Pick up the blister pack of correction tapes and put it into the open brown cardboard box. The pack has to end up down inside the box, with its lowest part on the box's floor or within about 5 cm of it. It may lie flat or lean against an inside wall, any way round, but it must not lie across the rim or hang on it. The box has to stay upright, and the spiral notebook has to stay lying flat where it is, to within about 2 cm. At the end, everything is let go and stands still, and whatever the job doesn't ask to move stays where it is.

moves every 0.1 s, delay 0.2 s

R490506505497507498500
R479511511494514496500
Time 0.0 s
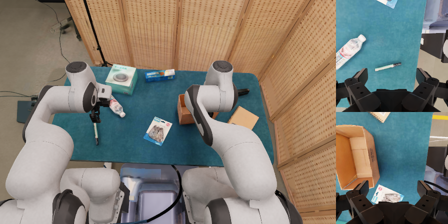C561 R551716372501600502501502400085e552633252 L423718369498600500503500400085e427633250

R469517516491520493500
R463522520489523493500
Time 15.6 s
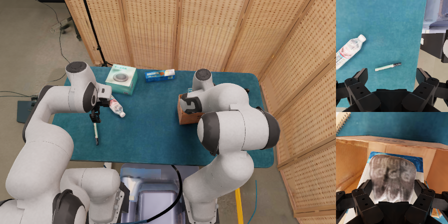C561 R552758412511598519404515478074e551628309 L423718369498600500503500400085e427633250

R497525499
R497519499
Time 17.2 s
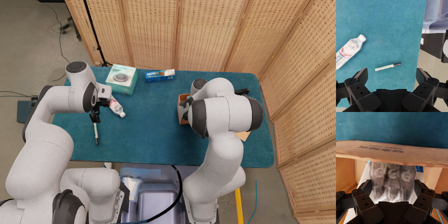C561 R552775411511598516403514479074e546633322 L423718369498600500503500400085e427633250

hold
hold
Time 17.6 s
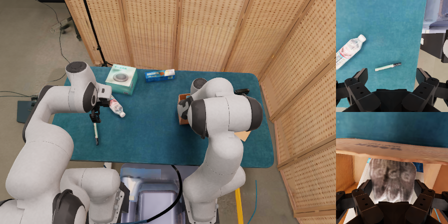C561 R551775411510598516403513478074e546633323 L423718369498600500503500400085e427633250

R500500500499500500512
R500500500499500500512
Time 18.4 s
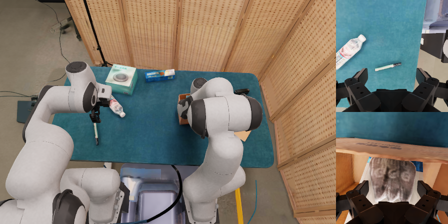C561 R551775411509598516403513477085e545633323 L423718369498600500503500400085e427633250

hold
hold
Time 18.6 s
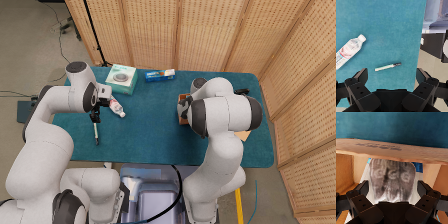C561 R551775411509598515403513477085e546633323 L423718369498600500503500400085e427633250

R500478500
R500456500
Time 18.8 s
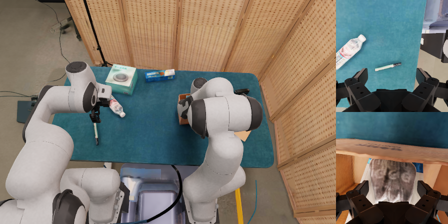C561 R551775411509598515403513478085e546633323 L423718369498600500503500400085e427633250

R500435500
R499419497
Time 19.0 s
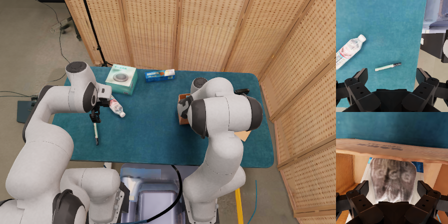C561 R552775412510598514403513478085e546633322 L423718369498600500503500400085e427633250

R500412494
R500413490
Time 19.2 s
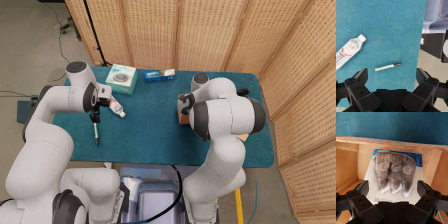C561 R551768413510599513403512478085e547631318 L423718369498600500503500400085e427633250

R501438489
R501464489
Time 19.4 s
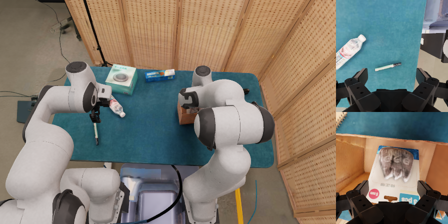C561 R551755414509599514403512478085e550628310 L423718369498600500503500400085e427633250

R501486490
R501498491
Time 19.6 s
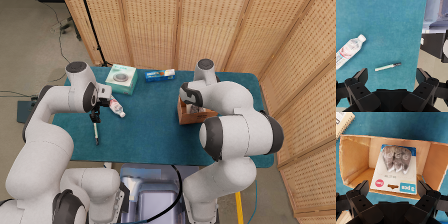C561 R551745414508599515403511478085e552626303 L423718369498600500503500400085e427633250

R501501492
R501501492
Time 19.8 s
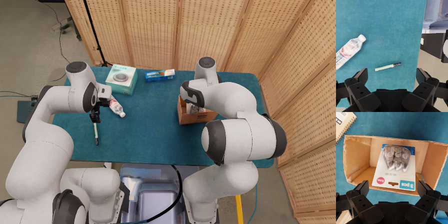C561 R551743413508599515403511479085e553626300 L423718369498600500503500400085e427633250

R500501493
R500499494
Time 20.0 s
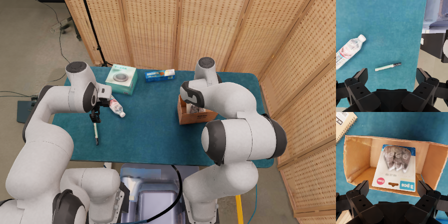C561 R551743413509599515403512477085e553626300 L423718369498600500503500400085e427633250

R500497496
R500496498502502501500
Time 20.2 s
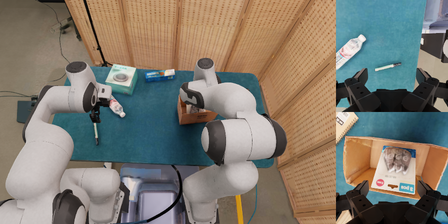C561 R551744412510599514404513476085e553626300 L423718369498600500503500400085e427633250

R500495499
R500497500
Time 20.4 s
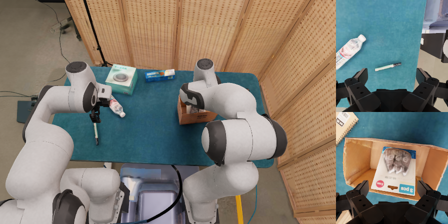C561 R551744411510599514404513476085e553626300 L423718369498600500503500400085e427633250

hold
hold
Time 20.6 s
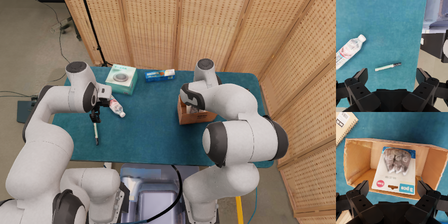C561 R551743411510598515403513477085e554626299 L423718369498600500503500400085e427633250

R500502502
R500502502
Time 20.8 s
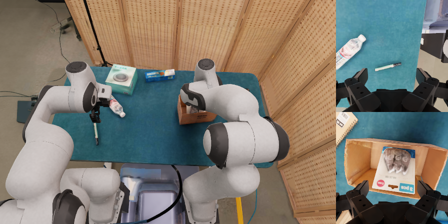C561 R551743411509598515403512478085e554626298 L423718369498600500503500400085e427633250

R500501502
hold
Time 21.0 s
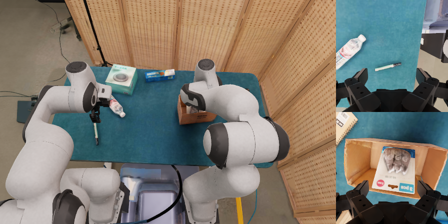C561 R551743411509598516403512478085e554626298 L423718369498600500503500400085e427633250

hold
hold
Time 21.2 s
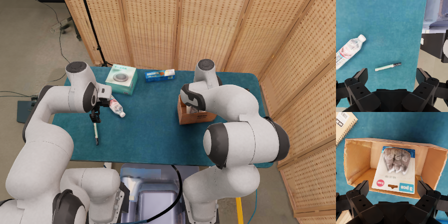C561 R551743411509598516403512478085e554626298 L423718369498600500503500400085e427633250

hold
hold
